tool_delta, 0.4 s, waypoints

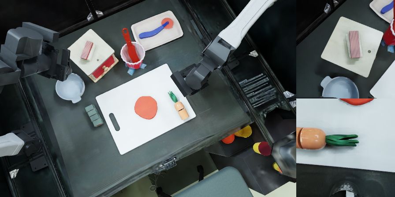R 193 798 234, -26 95 -17, -54 0 84, 52. L -304 641 237, 19 83 52, 94 0 -35, 74. Camera 852, 0 98 20, 100 0 0

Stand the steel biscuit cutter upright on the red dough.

R507500481500503500459 L500500500500500500500
